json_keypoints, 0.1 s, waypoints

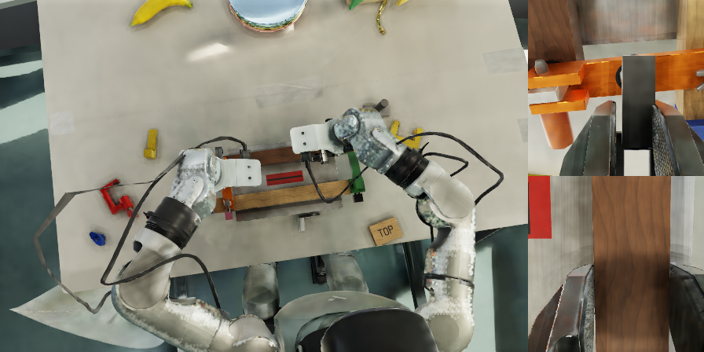R 338 -15 83, -1 42 -91, 100 5 1, 30. L 284 177 123, 1 -6 -100, -100 5 -2, 14. Camera 176 101 833, 16 -2 -99, -10 -99 0
{"right": {"points": [339.9, -65.9, 191.5, 313.5, -16.1, 82.7, 363.3, -13.8, 83.0]}, "left": {"points": [282.6, 184.3, 242.8, 267.5, 177.7, 122.7, 301.2, 176.2, 123.3]}}

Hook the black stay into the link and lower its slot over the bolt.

{"right": {"points": [339.9, -65.2, 191.5, 328.0, -14.7, 82.8, 348.0, -13.8, 82.9]}, "left": {"points": [279.2, 184.3, 244.3, 273.7, 175.1, 124.3, 293.4, 178.4, 124.8]}}
